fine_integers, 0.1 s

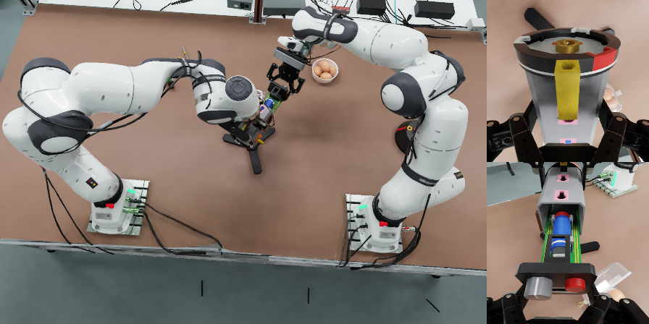R 411 -94 195, -61 36 -71, 51 86 0, 78. L 255 -1 238, 23 -13 -96, 52 85 2, 75. Camera -302 10 1276, 36 1 -93, 6 -100 1
41144,-9383,19506,-6310,-22871,-2602,7756,25502,-106,23756,7816,27691,-844,7497

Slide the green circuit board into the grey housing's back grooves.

39771,-8687,19604,-6311,-22895,-2698,3720,24349,766,21173,8117,28211,-731,3482
